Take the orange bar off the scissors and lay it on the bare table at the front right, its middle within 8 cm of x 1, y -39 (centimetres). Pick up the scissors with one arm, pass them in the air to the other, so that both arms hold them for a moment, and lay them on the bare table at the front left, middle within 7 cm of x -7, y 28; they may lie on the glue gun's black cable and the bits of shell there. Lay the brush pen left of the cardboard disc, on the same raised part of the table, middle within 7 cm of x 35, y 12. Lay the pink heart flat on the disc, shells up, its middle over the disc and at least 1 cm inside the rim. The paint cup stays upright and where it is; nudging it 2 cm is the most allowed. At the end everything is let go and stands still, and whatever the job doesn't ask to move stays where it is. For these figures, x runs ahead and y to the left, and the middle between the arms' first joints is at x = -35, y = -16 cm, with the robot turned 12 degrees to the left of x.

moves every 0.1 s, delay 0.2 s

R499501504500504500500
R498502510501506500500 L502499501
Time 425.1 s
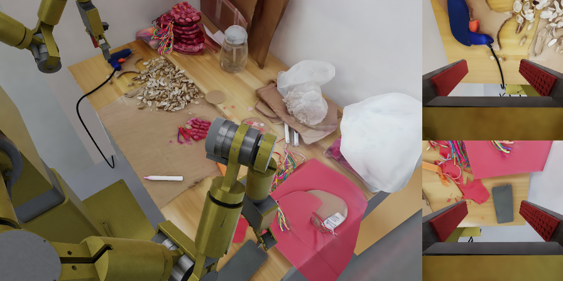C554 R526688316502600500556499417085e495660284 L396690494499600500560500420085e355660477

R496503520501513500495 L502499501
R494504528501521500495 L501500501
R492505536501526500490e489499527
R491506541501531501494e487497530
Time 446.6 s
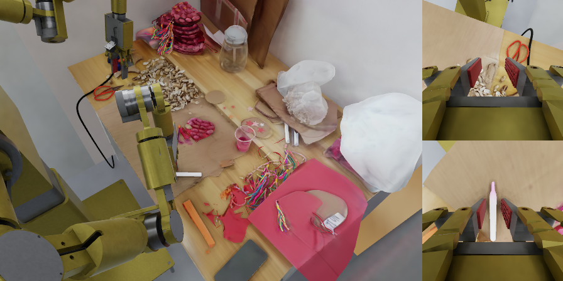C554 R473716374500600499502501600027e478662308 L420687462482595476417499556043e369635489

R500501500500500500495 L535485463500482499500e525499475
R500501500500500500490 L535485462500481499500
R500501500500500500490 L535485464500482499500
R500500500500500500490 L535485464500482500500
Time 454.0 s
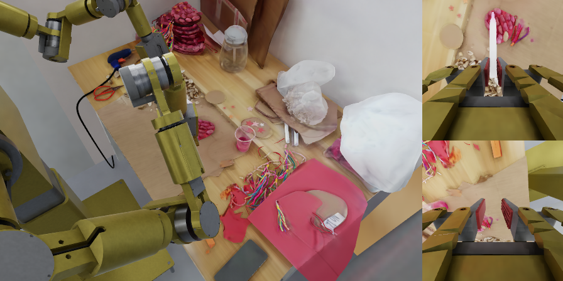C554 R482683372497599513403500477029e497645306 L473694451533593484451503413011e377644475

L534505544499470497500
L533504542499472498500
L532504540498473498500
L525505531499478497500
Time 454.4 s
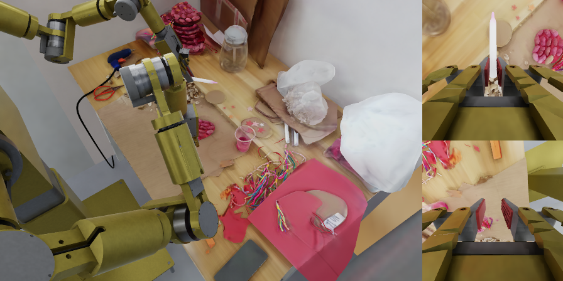C554 R482683372497599513403500476029e496646306 L488697472541591500496502400011e380642472

L518506522499483498500
L511514513499490499500
L506521507500497500500
L501524503e498500504
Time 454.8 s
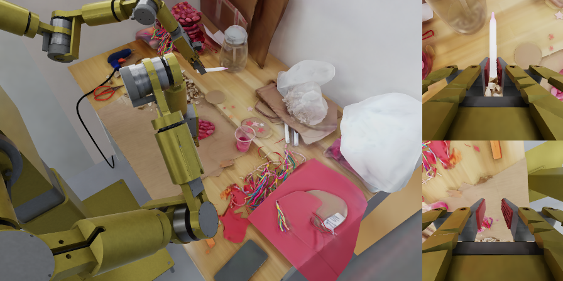C554 R482683372497599513403500476029e496646306 L497700483543590510523500403011e385639469

L500521501e497501505
L500515501
L499511500
L499504500500500500519
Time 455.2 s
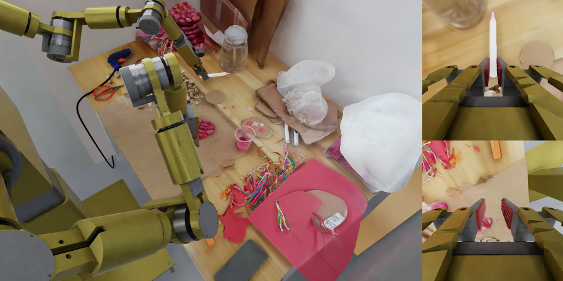C554 R482683372497599513403500476029e496646306 L498708483542590510524499403011e385639468

L499500500500500500519
L500500500500500500515
L500500500e499497504
Le499497504
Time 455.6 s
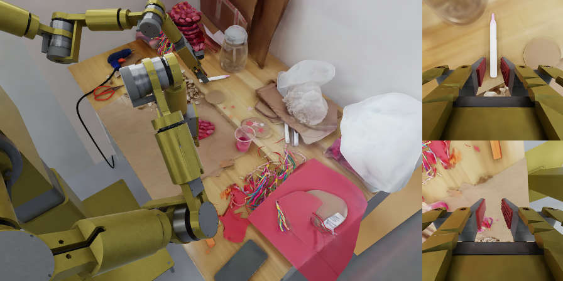C554 R482683372497599513403500476029e496646307 L497710483542590510524499403029e385640468

hold
hold
hold
hold
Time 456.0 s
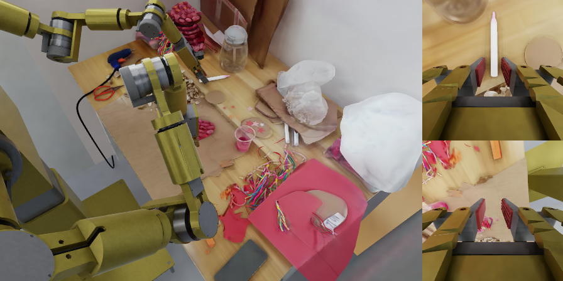C554 R482683372497599513403500476029e496646307 L497710483542590510524500403029e385639469

L500494500
L501488499
L501476499500500498507
L500466500501501497507
L500472491501502496511
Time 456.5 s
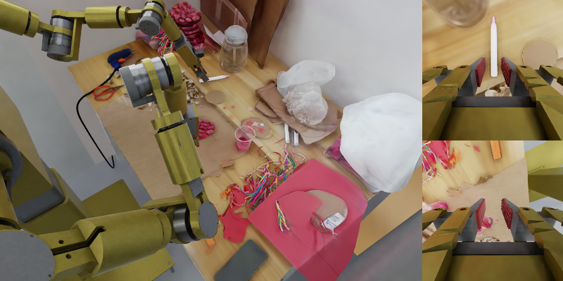C554 R482683372497599513403500476029e496646307 L497705482543590510523500403031e384638470

L499480481501502496508
L496492467501502496513e492513500
L496500455500502496510e492519495
L494504450501503496515
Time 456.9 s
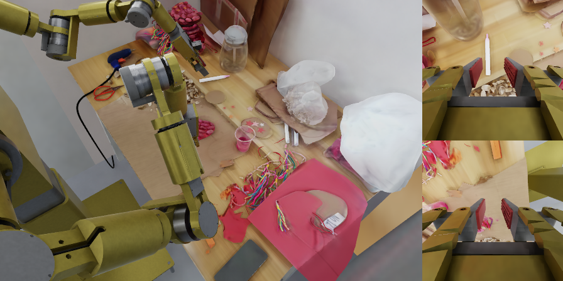C554 R482683372497599513403500476029e496646307 L497695474549586510521499402043e382642471

L495503448501503495510
L494504448501503496515
L494504448501503496510
L495503448500503495515
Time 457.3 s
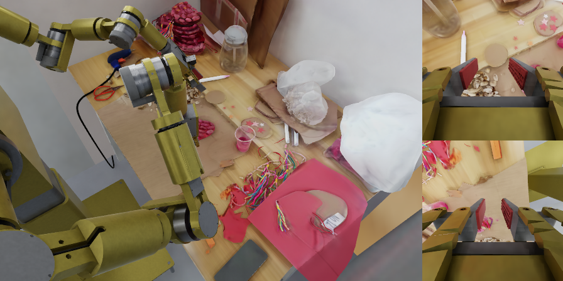C554 R482683372497599513403500476029e496646307 L495696456554583510519500402057e379650467

L494504448500503496510e495525468
L496505451501502496515e496524464
L497507452500502496510
L503516468500502498509
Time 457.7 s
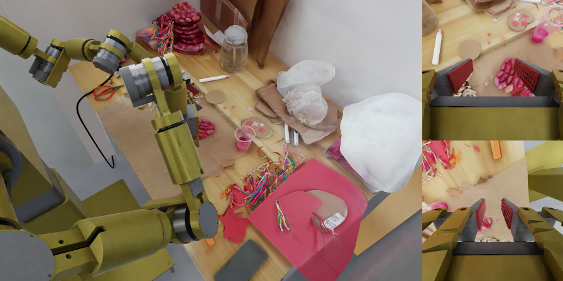C554 R482683372497599513403500476029e496646307 L493697432561579509515500401074e377659455

L510524483
L509520493e496509483
L507514499e496508485
L503508498
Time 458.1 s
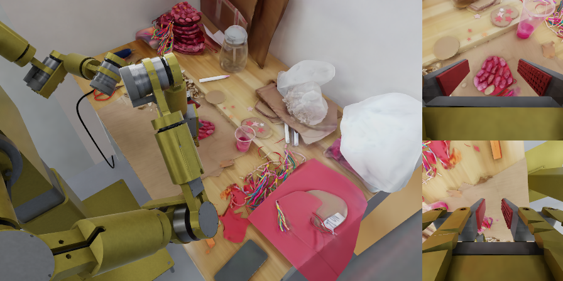C554 R482683372497599513403500476029e496646307 L496704423563577509513500401081e377663448

L500502499
hold
hold
L502506500
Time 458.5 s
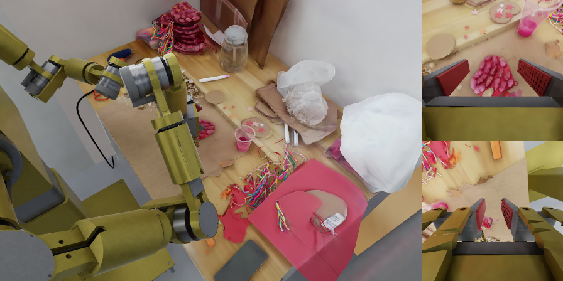C554 R482683372497599513403500476029e496646307 L496706423563577509514500401081e376664445

L505511500
L509518501
L512524501500499499500
L509519501e499503491
L505513500e500501492
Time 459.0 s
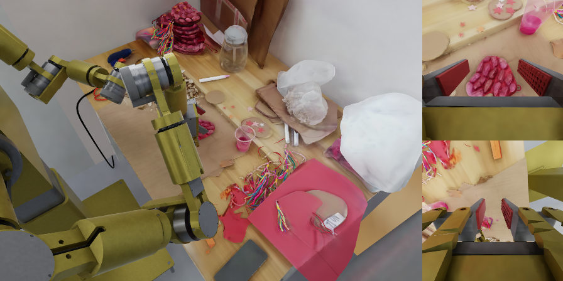C554 R482683372497599513403500476029e496646307 L501713423564577509514500401081e376664444

L504508500
L503506501
L502503500
hold
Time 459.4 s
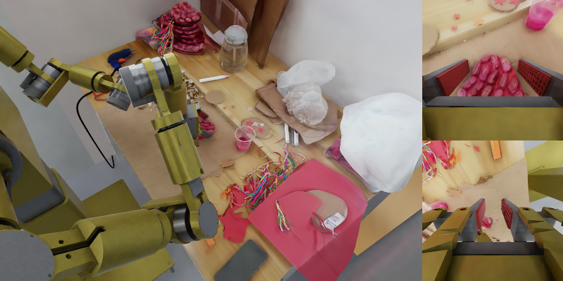C554 R482683372497599513403500476029e496646307 L502717424563577509514499401081e376665442

L500501500500500500495
L500500500500500500495
L500500500500500500495
L500501500500500500490
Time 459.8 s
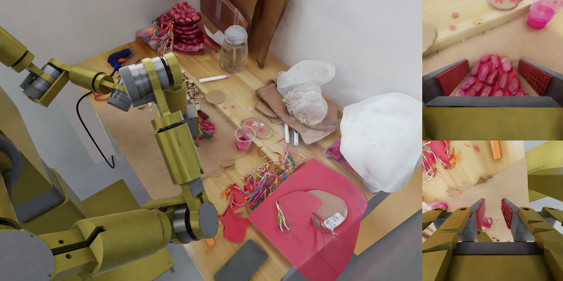C554 R482683372497599513403500476029e496646307 L503717424564577509514500401079e376664441

L500501500500500500490
L500500500500500500490
L500500500500500500490
L499498500500500500495
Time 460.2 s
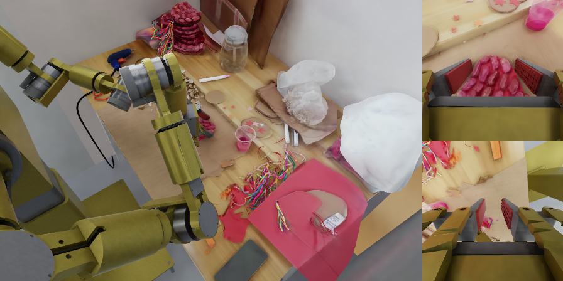C554 R482683372497599513403500476029e496646307 L503717424564576509514500401073e377664441

L500499500500500500495
L500500500500500500495
L500501500500500500505
hold
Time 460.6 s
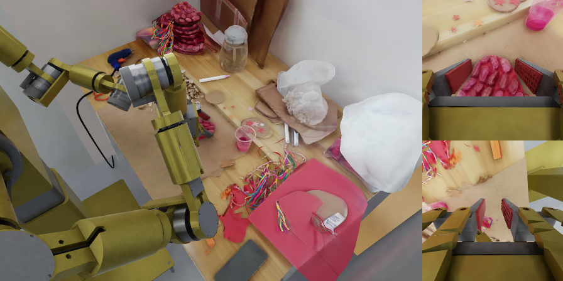C554 R482683372497599513403500476029e496646307 L503717424564577509514500401073e377664442

hold
L500494500
L500489500
L501479502
L502470504
L504476506
L505485508
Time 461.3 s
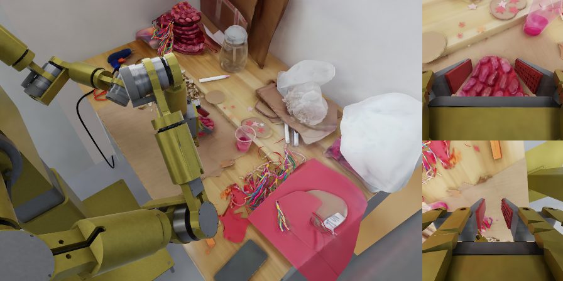C554 R482683372497599513403500476029e496646307 L502711424563577509515500401073e378663442

L503493505
L501498502
hold
hold
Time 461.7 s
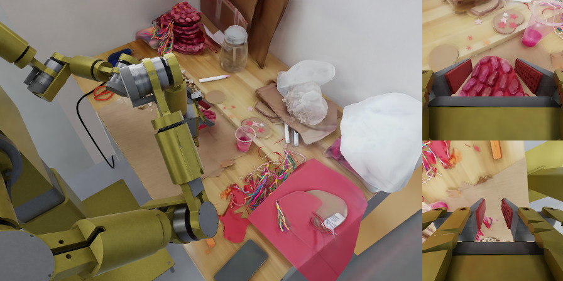C554 R482683372497599513403500476029e496646307 L504705427564577509515500401073e380660444

L503500505
L505500511
L510499524
L515499534
L518500541
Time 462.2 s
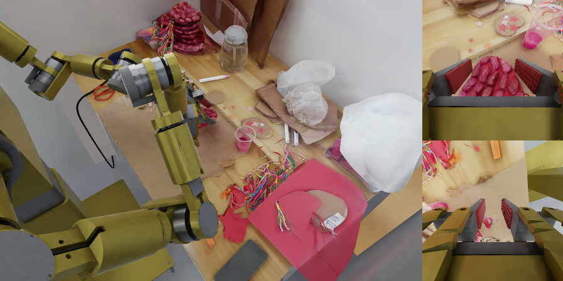C554 R482683372497599513403500476029e496646307 L506704431564577508514499401073e381658446

L519500544e510477525
L518499543e511474525
L518498543
L513503531
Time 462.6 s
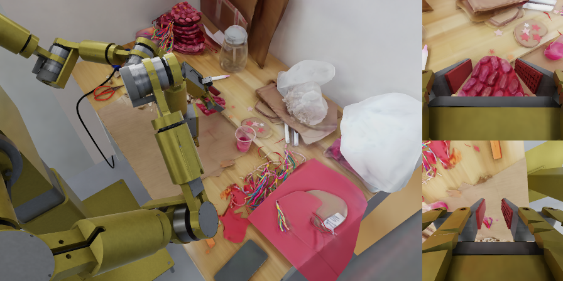C554 R482683372497599513403500476029e496646307 L514705448564577508514499401073e384651454

L508508520
L503512510
L500513502e501497503
L500510499e501497503
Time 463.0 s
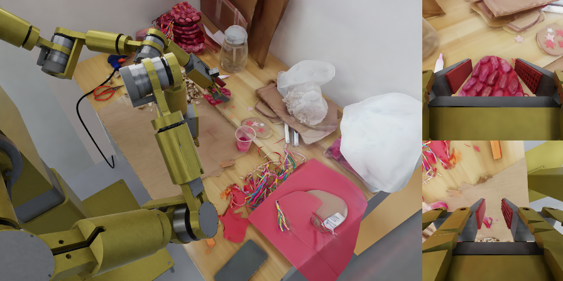C554 R482683372497599513403500476029e496646307 L518707458564577509514500401073e386646457

L499509502
L500503501500500500514
L500500500500500500511
L500500500500500500509
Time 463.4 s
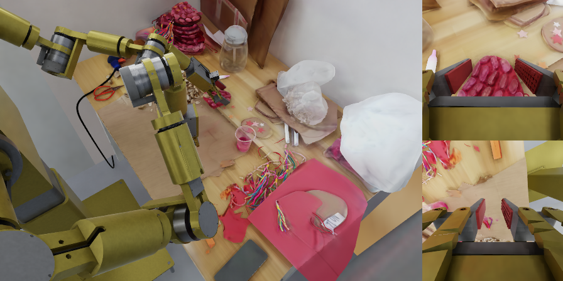C554 R482683372497599513403500476029e496646307 L518711458564577509514499401074e386646458

hold
hold
hold
L499495500
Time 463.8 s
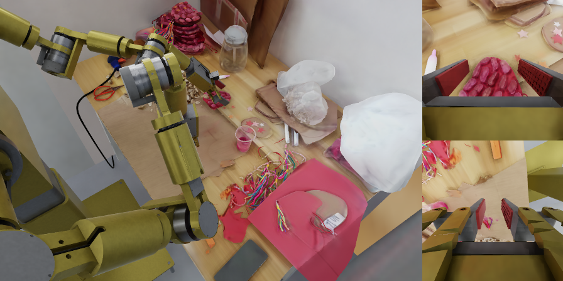C554 R482683372497599513403500476029e496646307 L518711458564577509514499401082e386646458

L498490500
L494486499
L490483499
L481480498
L473477496
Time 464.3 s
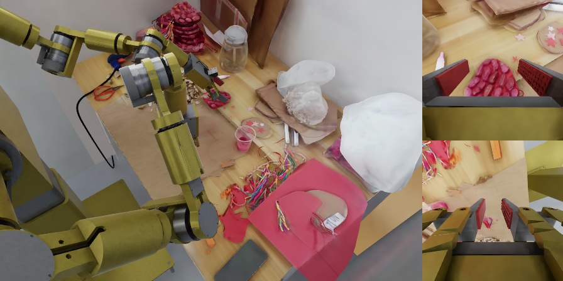C554 R482683372497599513403500476029e496646307 L517706458564577509514500401082e385647460

L472478496
L474480496
L482486498
L490492499e496507497
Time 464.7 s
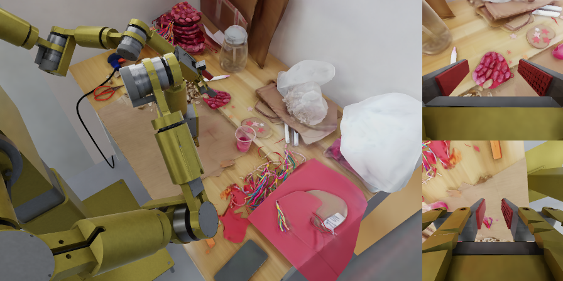C554 R482683372497599513403500476029e496646307 L505697456564577509514500401082e379651465

L495497499e498506494
hold
hold
hold
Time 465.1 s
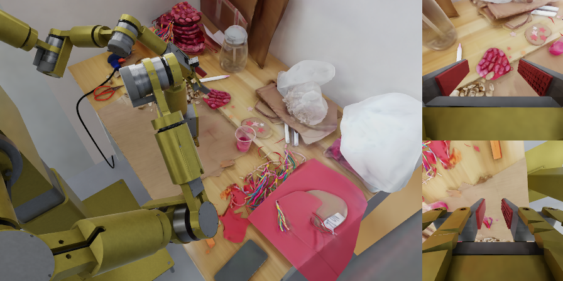C554 R482683372497599513403500476029e496646307 L501694456563577509515500401082e376653466

hold
hold
hold
hold
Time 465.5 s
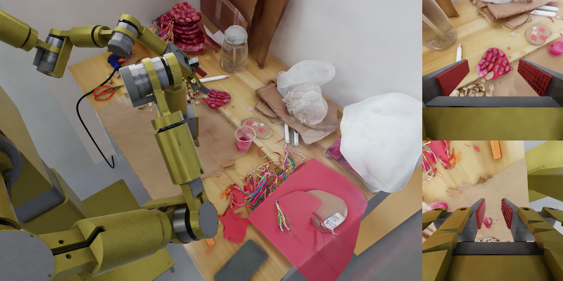C554 R482683372497599513403500476029e496646307 L501694456563577509515500401082e376653466

hold
hold
hold
hold
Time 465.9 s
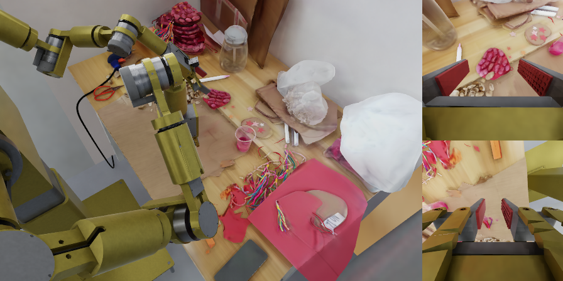C554 R482683372497599513403500476029e496646307 L501694456563577509515500401082e376653466

hold
hold
hold
hold
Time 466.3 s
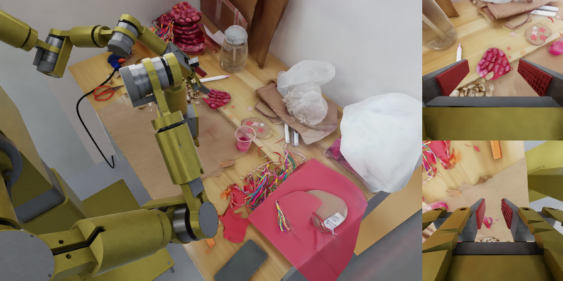C554 R482683372497599513403500476029e496646307 L501694456563577509515500401082e376653466

done
